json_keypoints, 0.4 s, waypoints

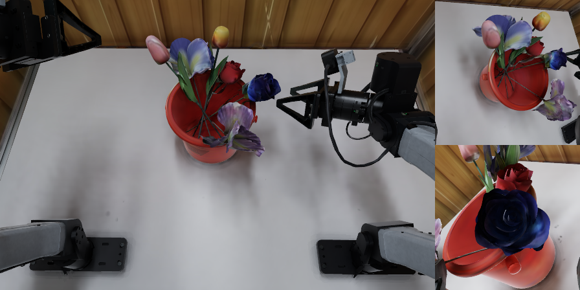R 287 -139 201, 36 89 -28, 70 -45 -55, 93. L 244 224 387, 49 -53 -69, -23 -84 48, 98. Camera -81 6 719, 44 1 -90, 1 -100 0
{"right": {"points": [243.5, -245.5, 234.1, 246.9, -112.8, 232.0, 326.5, -164.3, 169.7]}, "left": {"points": [184.3, 287.8, 469.9, 229.6, 174.1, 415.9, 257.4, 273.8, 358.8]}}

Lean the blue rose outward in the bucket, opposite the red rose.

{"right": {"points": [255.8, -248.9, 237.0, 256.5, -116.2, 238.9, 333.7, -164.1, 171.0]}, "left": {"points": [183.9, 287.8, 470.0, 229.4, 174.2, 416.0, 257.1, 273.9, 358.9]}}
